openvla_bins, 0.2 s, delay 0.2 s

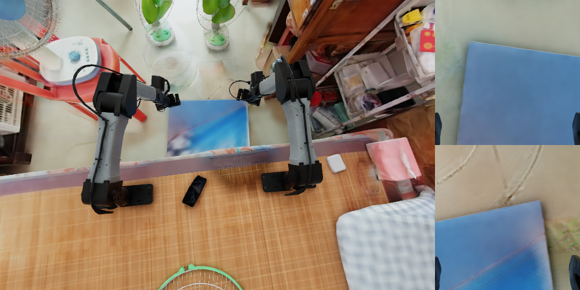R 175 -287 930, -20 -12 97, 95 20 22, 98. L -282 -252 911, 11 -9 99, 97 -21 -13, 98. Camera 920, 4 -21 -98

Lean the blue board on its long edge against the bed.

128 131 141 129 131 130 255 126 126 139 132 127 127 255
